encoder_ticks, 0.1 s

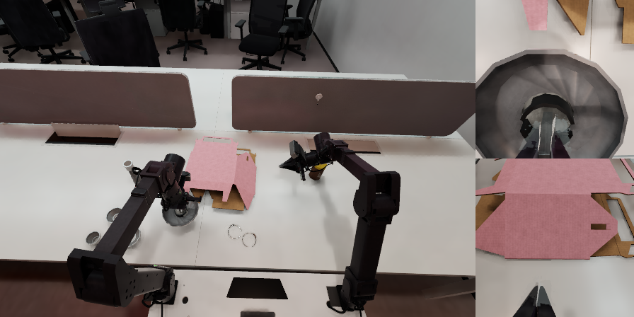R joints 5 121 98 -48 -60 -70, 442 -112 125, 6 88 -47, 100 -7 0, 0. L joints -6 75 67 -73 -2 -2, 237 278 136, 11 0 -99, -7 -100 -1, 9. Camera -100 75 817, 64 0 -77, 2 -100 2
2105,3421,3166,1501,1364,1250,0,1978,2903,2809,1217,2031,2022,9

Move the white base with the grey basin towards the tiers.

2105,3421,3166,1501,1364,1250,0,2107,2949,2818,1249,2042,2060,0
